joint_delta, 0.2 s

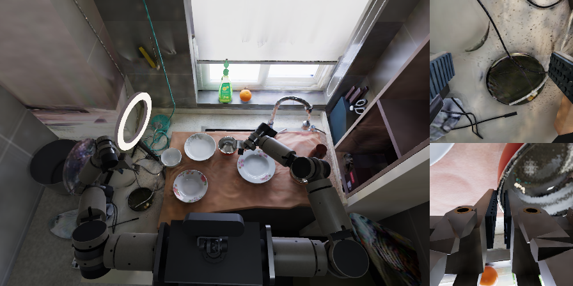R joints 4 104 129 35 -62 39 -128, 583 -106 73, 50 10 -86, 1 99 12, 6. L joints -141 -65 125 -115 -65 132 -61, 383 440 110, 0 -1 -100, -3 -100 1, 76. Camera -86 -21 1238, 50 3 -87, 3 -100 -2

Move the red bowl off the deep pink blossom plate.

R500498500505499496497518
